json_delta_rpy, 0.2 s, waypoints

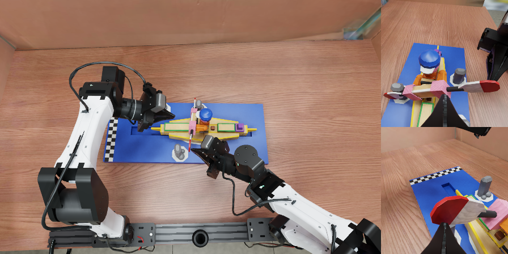R 232 13 176, 47 83 -31, 87 -50 -1, 0. L 322 81 240, -2 -90 -43, -100 -1 7, 0. Camera 32 32 909, 36 -1 -93, -4 -100 0

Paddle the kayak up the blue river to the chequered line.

{"right": {"position": {"x": 22.9, "y": 33.6, "z": 8.1}, "rotation": {"roll": 0.6, "pitch": -1.0, "yaw": -6.5}}, "left": {"position": {"x": -13.5, "y": 7.1, "z": 2.1}, "rotation": {"roll": -0.6, "pitch": -2.9, "yaw": -0.1}}}
